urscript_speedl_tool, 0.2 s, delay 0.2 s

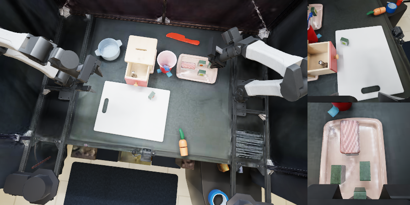R 326 912 422, -51 86 5, 19 5 98, 18. L -238 744 260, 66 72 -21, -30 0 -95, 74. Camera 954, 1 97 23, 100 -1 0

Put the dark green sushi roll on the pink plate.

speedl(in_tool([-0.016, -0.001, 0.024, 0.00, 0.00, 0.00]), a=5) # right
rq_move(255) # right
speedl(in_tool([0.000, 0.000, 0.000, 0.00, 0.00, 0.00]), a=5) # left
rq_move(0) # left
